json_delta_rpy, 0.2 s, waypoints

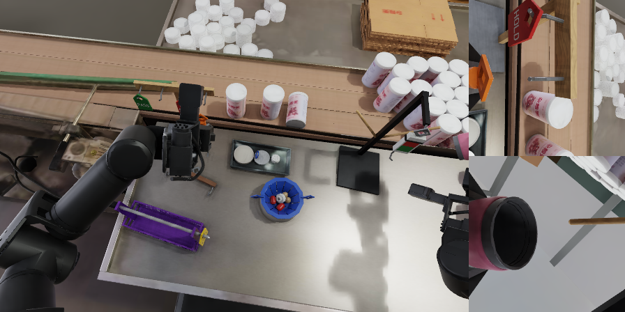R 510 -487 285, 93 -17 33, -12 70 70, 63. L 512 175 175, 69 -1 -73, 0 -100 0, 18. Camera 156 37 785, 42 6 -90, 14 -99 0

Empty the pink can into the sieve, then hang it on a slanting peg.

{"right": {"position": {"x": 49.0, "y": -15.4, "z": -8.6}, "rotation": {"roll": 1.0, "pitch": -1.5, "yaw": -2.1}, "grip": 0.21}, "left": {"position": {"x": 0.0, "y": 0.1, "z": 0.0}, "grip": 0.00}}
